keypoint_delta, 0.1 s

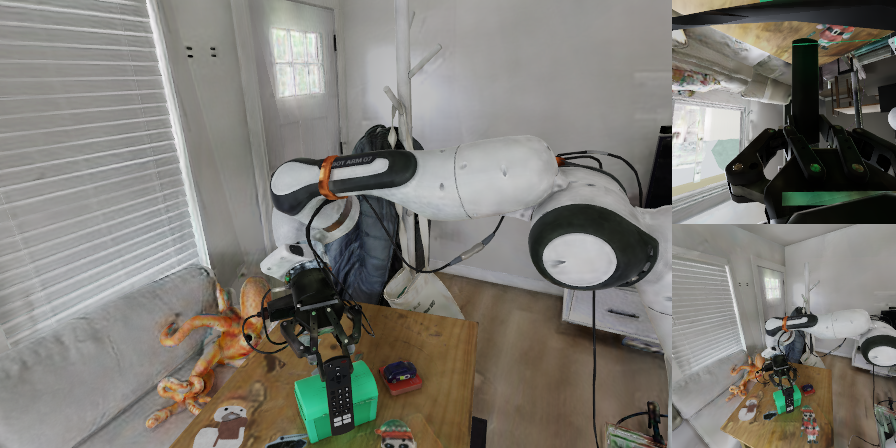R -26 403 440, 25 51 -83, 96 0 28, 39. Camera 597, -2 36 93, 100 6 0

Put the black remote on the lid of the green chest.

R481530511550486506475487486
